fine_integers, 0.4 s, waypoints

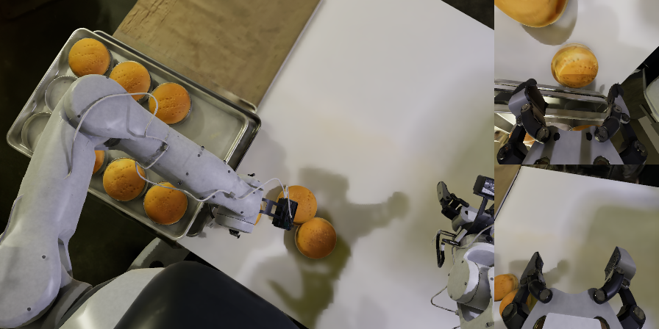R 553 -349 179, 78 21 -59, 24 -97 -2, 119. L 269 52 39, 1 -1 -100, -96 -27 0, 112. Camera 227 11 1155, 13 8 -99, 52 -85 0
55270,-34855,17878,-26737,-3210,-13591,11876,26910,5234,3888,24994,-18985,135,11217

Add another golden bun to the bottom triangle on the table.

55271,-34858,17875,-26737,-3207,-13589,12020,27042,5561,-1266,24937,-19167,30,11241
